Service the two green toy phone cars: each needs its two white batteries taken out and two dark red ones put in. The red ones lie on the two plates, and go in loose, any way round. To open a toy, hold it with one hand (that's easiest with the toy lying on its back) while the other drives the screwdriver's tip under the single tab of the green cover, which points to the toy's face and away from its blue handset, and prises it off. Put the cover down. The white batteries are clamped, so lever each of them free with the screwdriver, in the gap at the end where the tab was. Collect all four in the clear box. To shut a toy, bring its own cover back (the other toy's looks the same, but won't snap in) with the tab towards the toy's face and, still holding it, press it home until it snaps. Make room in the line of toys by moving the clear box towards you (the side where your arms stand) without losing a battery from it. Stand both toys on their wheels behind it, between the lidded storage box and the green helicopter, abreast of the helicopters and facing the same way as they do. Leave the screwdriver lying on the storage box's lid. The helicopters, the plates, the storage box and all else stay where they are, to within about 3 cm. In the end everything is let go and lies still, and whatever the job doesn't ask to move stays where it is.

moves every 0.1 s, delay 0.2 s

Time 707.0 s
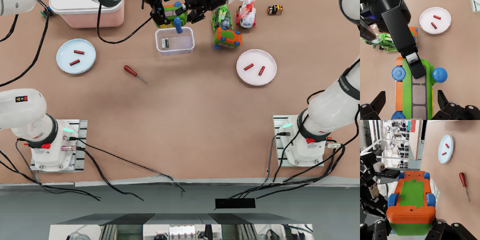C574 R494685401411520459516598512061e607600350 L487684406540591512502512401089e379590320

R502496499 L499504498
R502497499 L499504498
R502497499 L499503498
R502498500 L500502499
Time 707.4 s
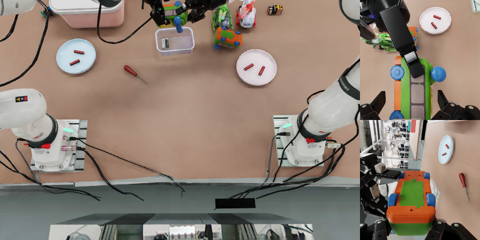C574 R494685402411520459516598512061e607600350 L487684406540591512502512401089e379590320

R502499500 L496493498
L493483497
L486468497
L479454497
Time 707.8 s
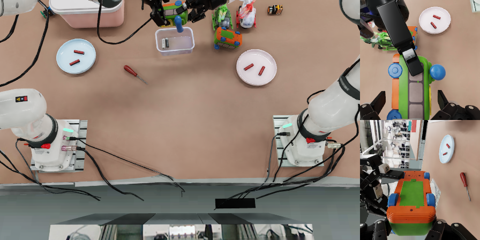C574 R495685402411519458516598511061e608600350 L487685405541591511503510401089e379590319

L475453497503502501500
L473458495504503500500
R500506496505498499490 L473481495503505499500
R500513493510497498490 L472502495501507498500
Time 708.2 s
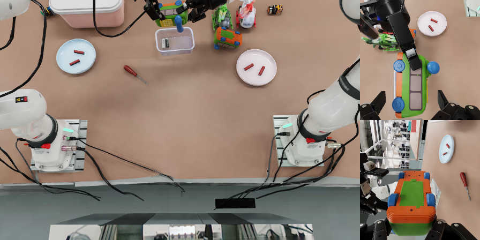C574 R495684402411519458516598511061e608600350 L483676404542590509503508400089e380589311

R501526488520495497490 L465529495499511496500
R501538484529493496490 L459547495497513495500
R501550478537491495490 L451562495496516493463
R503557473542489494490 L448571495495518491463
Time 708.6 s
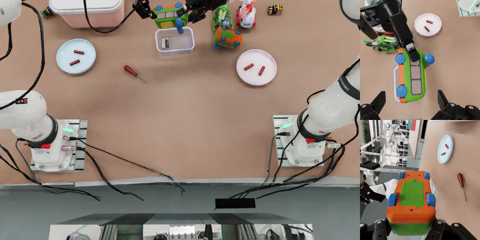C574 R495688401412523458516597520061e607600350 L476675403546589505496508400089e379589304

R505560469545488493490 L448576494494520490464
R507560468547488493490 L449579493493520489481
R509559469547487493490 L452580493492521488500
R510557470547487493490 L454579494491521487500
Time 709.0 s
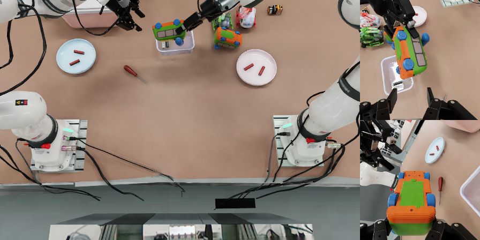C574 R494704396417543463516581557061e605599347 L459695401553585493480505402054e376589309

R510550474543489495490 L454578495491521487500
R509545476539491496490 L455577496491521486500
R510537480532492496490 L458572497491520487500
R510532484527493496490 L461566497492519488500
